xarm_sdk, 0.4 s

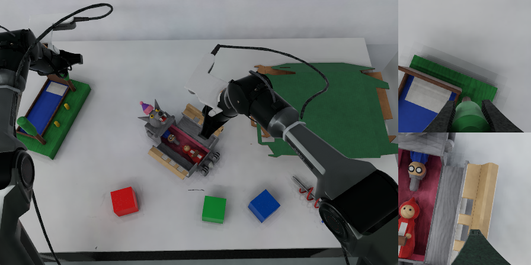R 385 -13 115, 26 34 -90, 88 -48 7, 0. L 510 348 132, 41 5 -91, 9 -100 -1, 22. Camera 4 -3 850, 42 1 -91, 0 -100 -1
right.set_servo_cartesian([385.4, -12.6, 115.3, 175.5, -24.9, 63.4])
right.set_gripper_position(0)
left.set_servo_cartesian([510.0, 347.8, 131.9, -179.4, -24.4, 5.0])
left.set_gripper_position(199)

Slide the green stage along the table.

right.set_servo_cartesian([385.4, -12.7, 115.0, 175.5, -24.9, 63.4])
left.set_servo_cartesian([515.1, 332.8, 138.1, -181.0, -25.0, 2.6])
left.set_gripper_position(103)
